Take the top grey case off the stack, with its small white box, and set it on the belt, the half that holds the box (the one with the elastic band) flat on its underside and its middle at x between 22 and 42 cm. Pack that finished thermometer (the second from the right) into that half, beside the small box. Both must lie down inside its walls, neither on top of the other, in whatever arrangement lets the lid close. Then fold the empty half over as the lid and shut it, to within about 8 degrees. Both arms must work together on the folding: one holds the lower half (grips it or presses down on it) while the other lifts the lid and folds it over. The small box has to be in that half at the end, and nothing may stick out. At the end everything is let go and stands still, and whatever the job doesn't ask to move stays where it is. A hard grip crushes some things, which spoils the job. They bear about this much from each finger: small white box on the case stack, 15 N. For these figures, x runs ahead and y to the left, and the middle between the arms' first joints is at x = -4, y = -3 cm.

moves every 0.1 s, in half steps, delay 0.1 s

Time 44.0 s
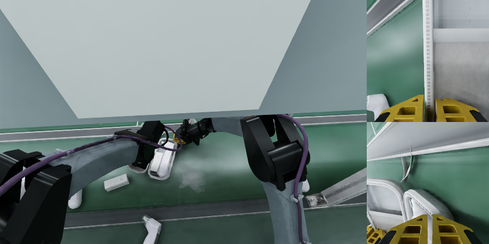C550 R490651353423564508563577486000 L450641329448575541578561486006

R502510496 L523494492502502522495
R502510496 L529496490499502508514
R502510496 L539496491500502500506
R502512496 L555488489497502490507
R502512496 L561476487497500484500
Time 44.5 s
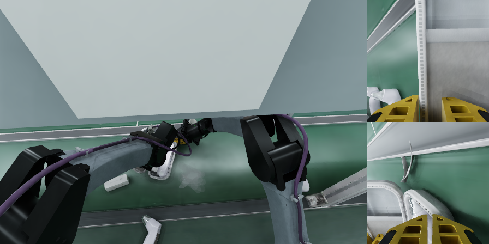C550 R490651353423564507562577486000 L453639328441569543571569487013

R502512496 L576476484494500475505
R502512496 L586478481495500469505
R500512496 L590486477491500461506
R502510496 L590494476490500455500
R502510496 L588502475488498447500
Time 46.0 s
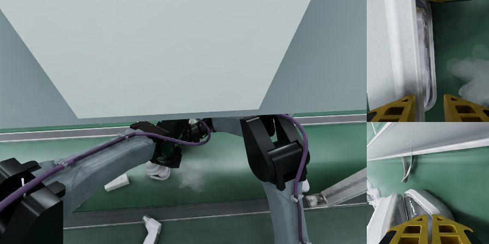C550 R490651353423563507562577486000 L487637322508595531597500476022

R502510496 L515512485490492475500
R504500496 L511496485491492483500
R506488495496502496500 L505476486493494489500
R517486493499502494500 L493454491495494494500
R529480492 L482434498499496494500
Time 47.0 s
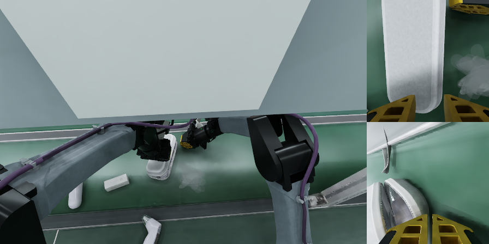C550 R503656347427569502567571478000 L476630324514596526598489485022

R578358503517498507540 L413470513506508497518
R544366508521496510526 L449474506506510497510
R522396506517496509500 L480474496506512497500
R501416508515496511500 L503474492506512497500
R495418512515496511500 L509474491506510497500
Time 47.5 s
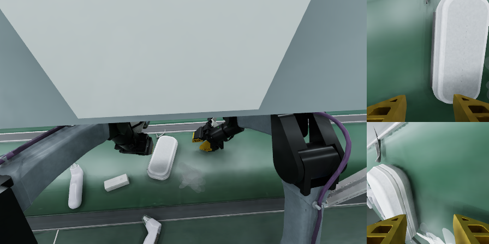C550 R513649346428570503568571479039 L463629327514596525598489485039

R495418516517498511500 L507474491506508497500
R495418518517498511500 L507474491506506497500
R494418520517500513500 L507478493506504497500
R494426520517500511500 L504488494
R496446518513500509500 L502500494
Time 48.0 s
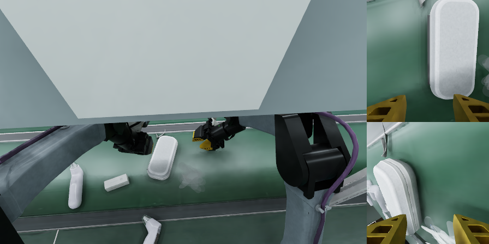C550 R512642346426567505566573483039 L464625326516594528598488482039

R497470514508500505500 L502506496
R499492508 L502504498
R500504502
R502506500
R500508500
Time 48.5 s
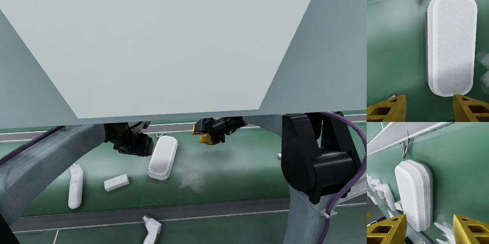C550 R512638348424565507564576486039 L464626325517595527598488482039

R500508500
R500508500
R500506500
R500506500
R500506500
R502506500
R500506500
R500506500
R500506500
R500506500
R500506500
R502506500
R500506500
R500506500
R500506500
R502506500
R502504500
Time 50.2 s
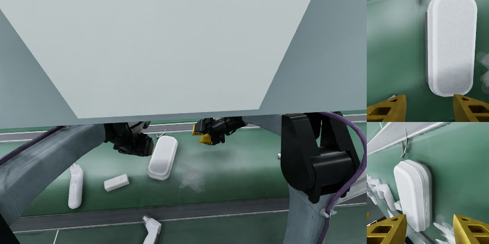C550 R512638347425565507564575485039 L464626325517595527598488482039

done
